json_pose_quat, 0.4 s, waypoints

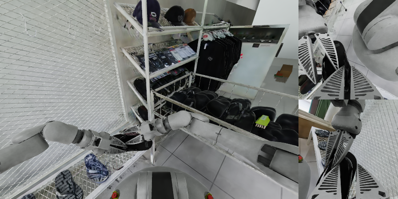R 337 187 294, 8 88 -46, 74 26 62, 47. L 291 198 259, 33 -59 -74, -81 23 -54, 15. Base. Camera -127 24 814, 86 5 -51, 4 -100 -4
{"right": {"position": [0.337, 0.187, 0.294], "rotation": [0.179, -0.364, -0.774, -0.486], "gripper": 0.047}, "left": {"position": [0.291, 0.198, 0.259], "rotation": [0.021, 0.506, -0.783, 0.361], "gripper": 0.015}, "base": [0.000, 0.000, 0.000]}

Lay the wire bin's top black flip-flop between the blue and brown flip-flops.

{"right": {"position": [0.338, 0.140, 0.324], "rotation": [0.187, -0.410, -0.750, -0.485], "gripper": 0.048}, "left": {"position": [0.307, 0.206, 0.252], "rotation": [0.007, 0.568, -0.729, 0.381], "gripper": 0.000}}
